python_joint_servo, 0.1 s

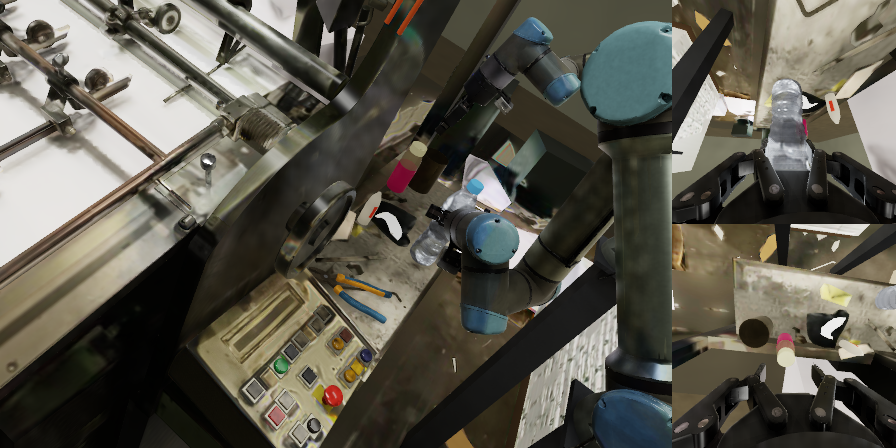R joints 84 -71 114 -145 -88 -12, 587 -228 228, 21 3 -98, -12 99 0, 74. L joints 62 -44 139 -234 -127 28, 423 53 175, 25 -81 -53, 95 30 0, 58. Camera 411 999 714, 19 -78 -60, -78 -49 39
right.servo_j([1.459, -1.242, 1.993, -2.536, -1.531, -0.214])
right.gripper.move(0.074)
left.servo_j([1.075, -0.768, 2.428, -4.092, -2.220, 0.486])
left.gripper.move(0.058)

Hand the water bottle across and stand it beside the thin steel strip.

right.servo_j([1.456, -1.227, 1.990, -2.548, -1.530, -0.217])
right.gripper.move(0.075)
left.servo_j([1.148, -0.684, 2.427, -4.135, -2.275, 0.549])
left.gripper.move(0.019)
